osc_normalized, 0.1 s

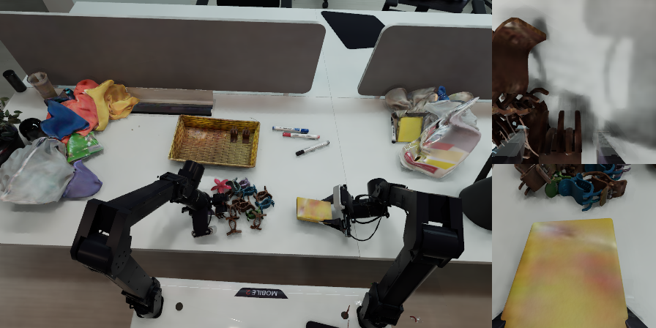R 289 -184 46, 7 89 -45, 100 -8 0, 61. L 277 138 30, 8 -51 -86, -2 86 -51, 41. Camera -113 45 896, 56 2 -83, 5 -100 1

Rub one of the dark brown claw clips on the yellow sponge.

[0.000, 0.000, 0.000, 0.000, 0.000, 0.000, 0.52, 0.001, -0.001, -0.003, 0.000, 0.000, 0.000, 0.09]
